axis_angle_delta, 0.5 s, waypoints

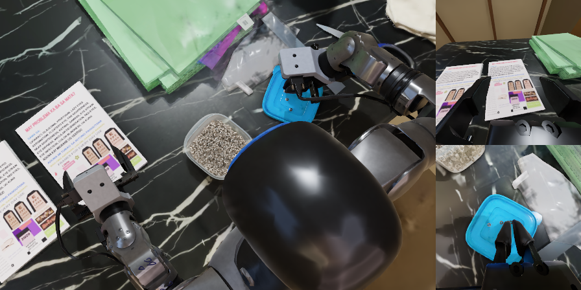R 205 -225 15, 28 51 -81, 86 -51 -3, 5. L 292 148 106, 93 -13 -34, -14 -99 -1, 82. Camera 21 96 914, 20 -16 -97, -63 -78 0

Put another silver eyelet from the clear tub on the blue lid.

right position: 0.0 -0.1 -0.1; rotation: -0.10 -0.84 0.54 0.4; gripper: 2.0
left position: 0.0 0.0 0.0
